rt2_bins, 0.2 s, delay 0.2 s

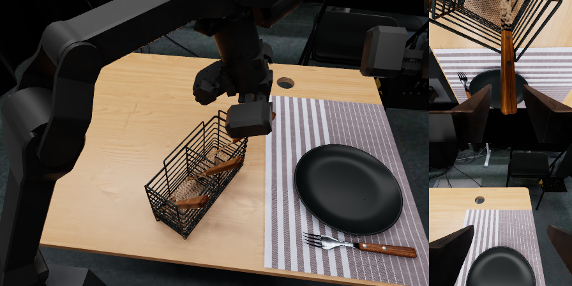R 350 -277 272, 76 2 -65, 1 -100 -2, 86. L 299 -68 176, -1 -32 -95, 100 -2 -1, 36. Camera -62 -27 550, 62 7 -78, 11 -99 0

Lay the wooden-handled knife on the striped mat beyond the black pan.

0 128 128 128 128 128 128 0 128 128 126 128 130 129 255
